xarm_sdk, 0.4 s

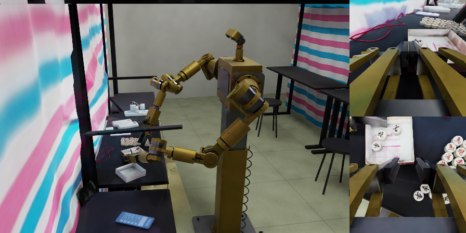R 539 31 58, 42 22 -88, 40 -92 -4, 34. L 628 147 25, 41 -83 -38, -89 -45 1, 1. Camera 517 1775 860, -10 -93 -34, -99 11 0
right.set_servo_cartesian([539.2, 30.7, 57.6, -177.6, -28.1, 22.3])
right.set_gripper_position(314)
left.set_servo_cartesian([628.5, 147.4, 24.9, 178.0, -67.6, -61.7])
left.set_gripper_position(10)

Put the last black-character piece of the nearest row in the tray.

right.set_servo_cartesian([464.3, -19.3, 49.4, -179.3, -16.2, 1.8])
right.set_gripper_position(331)
left.set_servo_cartesian([628.6, 147.5, 24.8, 178.0, -67.6, -61.6])
left.set_gripper_position(0)
